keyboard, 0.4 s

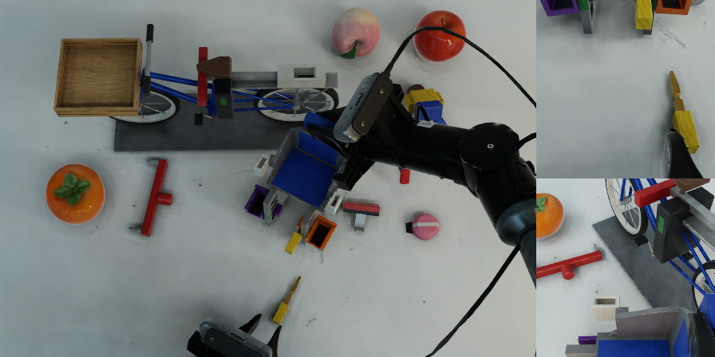R 67 753 345, -74 52 42, 50 1 87, 14. L -4 885 110, 42 55 72, 88 -3 -48, 23. Camera 934, 0 94 34, 100 0 0

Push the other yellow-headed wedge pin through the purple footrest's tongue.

R> r1 x14 L> d2 f6 s9 j1
